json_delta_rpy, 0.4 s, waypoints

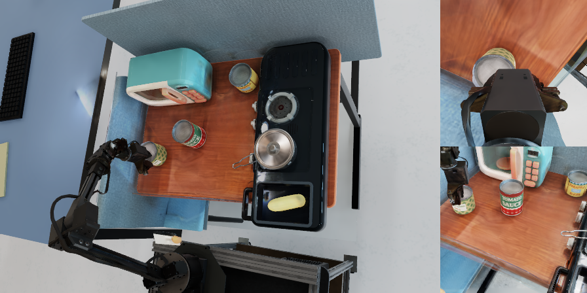R 278 166 63, 0 1 -100, -86 -51 -1, 25. Camera 160 -499 892, 17 46 -87, 11 -89 -45

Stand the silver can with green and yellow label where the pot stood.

{"arm": {"position": {"x": -3.2, "y": -0.6, "z": -7.0}, "rotation": {"roll": 0.0, "pitch": 1.0, "yaw": 0.5}, "grip": 0.00}}
